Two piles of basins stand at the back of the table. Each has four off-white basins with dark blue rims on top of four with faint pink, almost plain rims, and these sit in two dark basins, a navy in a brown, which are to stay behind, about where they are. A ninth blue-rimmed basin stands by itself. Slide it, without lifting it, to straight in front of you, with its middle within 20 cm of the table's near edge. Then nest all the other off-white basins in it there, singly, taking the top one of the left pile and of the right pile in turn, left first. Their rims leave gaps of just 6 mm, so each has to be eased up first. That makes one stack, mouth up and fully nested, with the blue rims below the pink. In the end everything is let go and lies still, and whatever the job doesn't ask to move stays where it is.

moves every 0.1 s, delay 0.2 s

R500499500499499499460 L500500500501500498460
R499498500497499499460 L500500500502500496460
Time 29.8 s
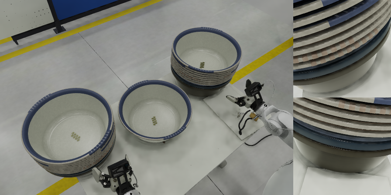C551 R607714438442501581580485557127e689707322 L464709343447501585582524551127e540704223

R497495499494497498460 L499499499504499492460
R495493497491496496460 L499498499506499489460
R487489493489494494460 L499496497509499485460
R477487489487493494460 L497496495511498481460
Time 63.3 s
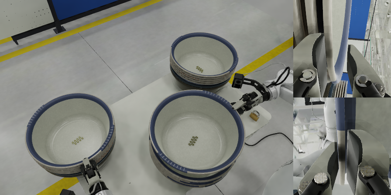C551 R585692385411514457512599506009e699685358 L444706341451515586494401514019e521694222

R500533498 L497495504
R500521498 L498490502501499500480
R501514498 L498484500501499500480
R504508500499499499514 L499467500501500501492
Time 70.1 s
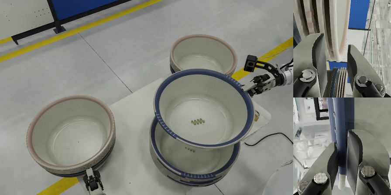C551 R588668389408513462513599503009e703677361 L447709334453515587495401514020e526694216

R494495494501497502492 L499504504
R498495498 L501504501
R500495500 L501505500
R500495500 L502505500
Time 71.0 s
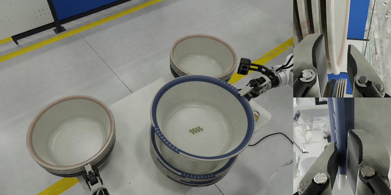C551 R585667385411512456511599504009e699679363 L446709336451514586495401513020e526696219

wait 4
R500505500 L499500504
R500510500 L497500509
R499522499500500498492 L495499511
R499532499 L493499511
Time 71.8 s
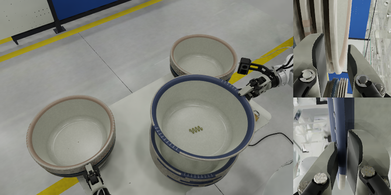C551 R585668385411511457510599505009e699679362 L446710338451515586494401514020e525696220

R499541498 L494497509
R499545498 L495495507
R500546498 L496494505
R500545498499499498492 L496494505
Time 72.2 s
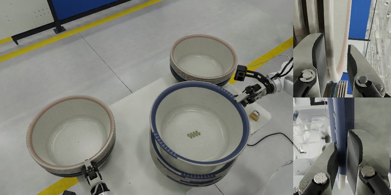C551 R585682385411513457511599506009e699682360 L444709341451515586494401514020e524696224

R500539498 L496494505
R500532498 L496495504
R500521498 L497487502501500500480
R500513498 L498479500500500500480
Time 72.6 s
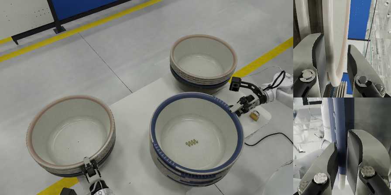C551 R585697385411513456512599506009e697686358 L444708343451515586494401514020e522696225

R504506500500500500514 L498458499501500501492
R507504502500500500512 L499442499502500502492
R516503509500503499509 L508429496503504502492
R523504515500505498500e518485498 L516424493503508502492
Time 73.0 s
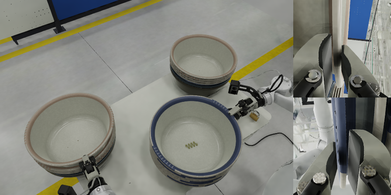C551 R586699386411512456511599505019e698686357 L444697343451517586493402516008e520694224

R529506524500510498500e524482494 L528428488503514503492e493486484
R533509531500515498500 L538436484503519503492e496486481
R536513540499520498500 L548456482502523502492
R536514546499523497500 L553471482502526502492
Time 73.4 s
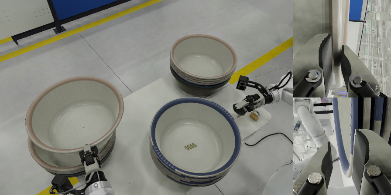C551 R596698396406512469511599503020e705681355 L456671339470515594496401514008e518689218

R534516555499526497500 L558488487501529501492
R531516560500528498500 L560494490500530501492
R524516562499529498500 L561498496500531500492
R518515561499530499500e494518489 L561497502501530500492
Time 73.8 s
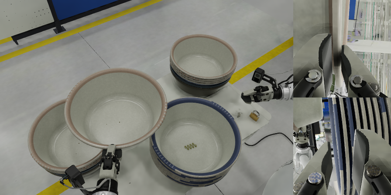C551 R609702420401512507512599499020e711679350 L482664334512513598503401513008e516682211

R510514555499529499500e487524490 L560498508500528501492
R504512551499528500500 L557496510501527501492
R496508541500524500500 L549495511501523500492e482498526
R491508533500521500500 L542494512501519500492e486503529
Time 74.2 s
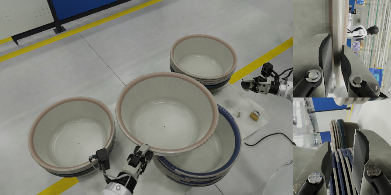C551 R615707445414514549511599492020e708685347 L508665335552514584508401511008e510677214

R488506523500517500500 L528493510502512500492
R487504516500513500500 L517494507502508501492
R489503508500507500500 L507495504501504500492
R491502504500503500500 L502495502
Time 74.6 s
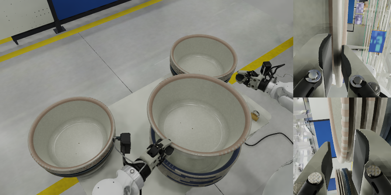C551 R612709457431513571508599490020e700692347 L521665339568514572510401510008e505677221

R496503502 L499496500
R498504499 L499496500
R500505499 L499496500
R500505499 L500496500
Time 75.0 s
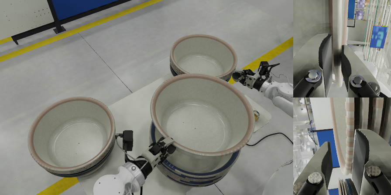C551 R610708459433512573507599490020e697694348 L522664339569514571510401509008e504677223

R499504498 L500497500
R499504498 L500498500
R499503499
R500502499
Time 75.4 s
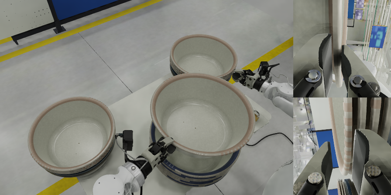C551 R610709458433513573508599490020e697694348 L522664339569513571510401509008e504677223

hold
hold
hold
hold
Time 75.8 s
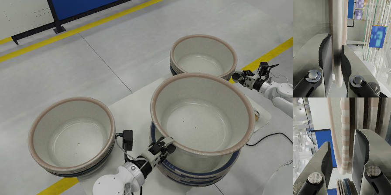C551 R610709458433513573508599489020e697694348 L522663339569513571510401509008e504677223

R498499503 L500505499
R496499505 L500510498
R493498508 L499522496499499501492
R491499509 L499531495
R492497507 L499540495
R493496505 L500545495498500500492
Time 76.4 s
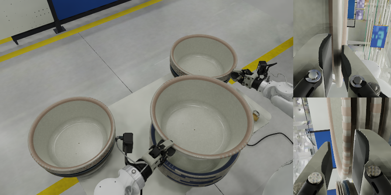C551 R608709461433514573509599489020e695695350 L522670338568513572511401507008e506679221

R494495505 L500547497
R494493505 L501545498
R495493504 L501539499
R496494503 L501533499
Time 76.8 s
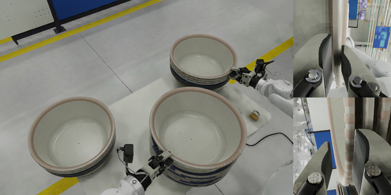C551 R606708463433514573509599489020e693695352 L521687337568514572512401508008e509682220

R497487502500500501480 L501521499
R498479501500500501480 L501513499
R500456499502499501491 L497507497499500500514
R501439498502498501492 L494505494498500500512
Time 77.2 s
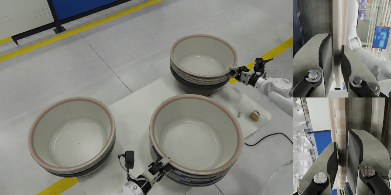C551 R605706463433516573509599487009e693693353 L522695336568514572511401508008e511684220

R502426488503494502492 L486504488498498500509
R503421478503490502492e516485503 L479504483499495501500
R503425464504484501492e521483499 L468508480498489501500
R503432456503481502492 L461511479498485500500
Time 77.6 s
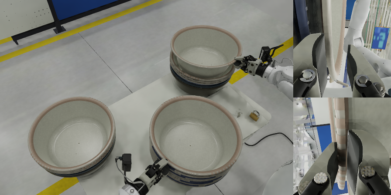C551 R605681457427516566510599488009e699688354 L517695333566513574511401508020e512683217

R502453447502477501492 L453514480498481500500
R500468442503474501492 L445517481497477500500
R494486439501471501492 L439519486498473499500
R490494439501470500492 L436521491498471499500
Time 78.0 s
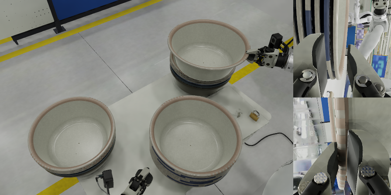C551 R605662435408513537511599493009e707681353 L497698326543514589509401511020e516681209

R485498441501470500492 L437522498498470499500
R480498442500471500492 L439521503499470500500
R476497445500472501492e487496519 L447520509499471500500
R474495449501474501492e479503521 L453519514499472499500
